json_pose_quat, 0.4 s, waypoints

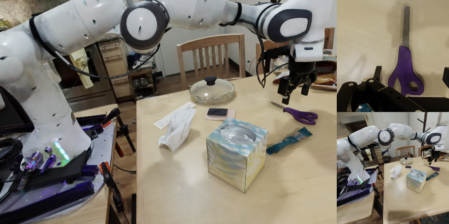R 803 -26 53, 0 0 -100, 97 26 0, 88. Camera 316 -590 478, 5 85 -53, 97 -17 -17
{"arm": {"position": [0.803, -0.026, 0.053], "rotation": [0.001, 0.608, 0.794, 0.000], "gripper": 0.088}}

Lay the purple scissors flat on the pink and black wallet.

{"arm": {"position": [0.803, -0.030, 0.053], "rotation": [0.002, 0.607, 0.795, 0.000]}}
